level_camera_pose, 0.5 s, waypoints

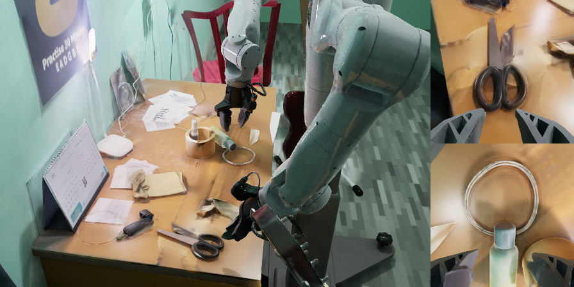R 55 729 1223, -5 100 7, -82 -1 -57, 49. L 32 747 774, -53 79 32, 52 0 86, 26. Camera 831, 0 55 84, 100 0 0
R514682556495600507418499443049 L508687444447579532552500586026

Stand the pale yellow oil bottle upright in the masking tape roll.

R513702557495600507418500443050 L508687443447579532552500586026
